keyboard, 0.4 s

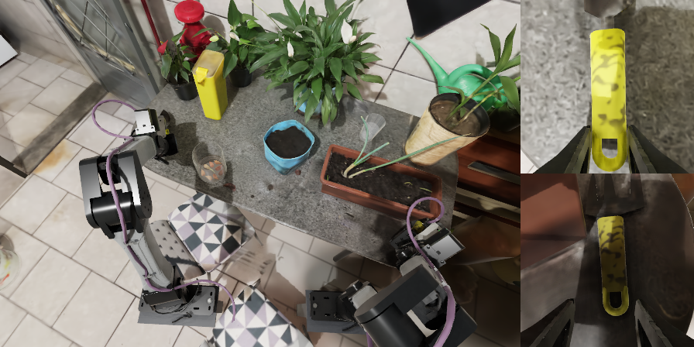R 461 785 183, 43 77 47, 67 8 -74, 45. L -323 778 506, -12 85 52, 97 -1 24, 26. Camera 832, 1 89 46, 100 -1 0

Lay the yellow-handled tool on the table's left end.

R> d1 L> a4 f22 w6 q3 x15
